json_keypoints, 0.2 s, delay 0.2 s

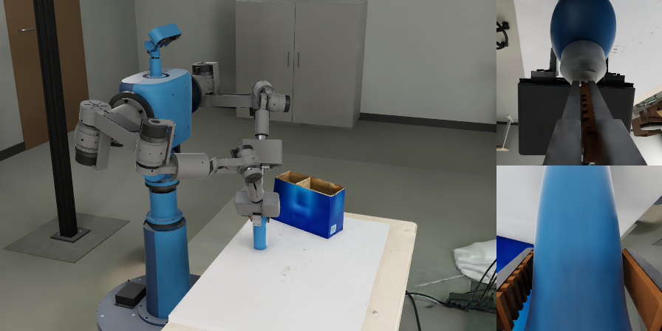R 405 -86 108, -13 63 -77, -98 -20 0, 47. L 397 -58 216, 17 -54 -82, 96 29 0, 0. Camera 943 -1677 908, -32 88 -34, 94 34 0
{"right": {"points": [421.0, -161.2, 199.8, 438.5, -79.0, 107.7, 372.4, -92.7, 107.7]}, "left": {"points": [377.1, 6.6, 315.1, 406.6, -55.5, 216.2, 387.4, -61.2, 216.1]}}

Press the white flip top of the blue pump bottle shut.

{"right": {"points": [419.1, -161.0, 197.8, 431.1, -80.0, 105.5, 375.3, -91.8, 105.6]}, "left": {"points": [374.8, 13.8, 319.4, 433.0, -37.9, 219.3, 354.6, -61.2, 219.2]}}
